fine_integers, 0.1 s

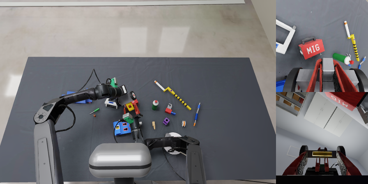R 484 -15 165, 98 22 4, -17 84 -51, 64. L 558 23 202, 38 -41 -83, 18 -85 50, 14. Camera 65 -30 1208, 45 -3 -89, -3 -100 2
48439,-1550,16514,-5654,14301,-2486,6390,55794,2323,20198,25938,3781,4488,1402

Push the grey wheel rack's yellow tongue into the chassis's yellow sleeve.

48724,-1472,16560,-5643,14369,-2405,6254,55804,2322,20216,25957,3764,4493,0
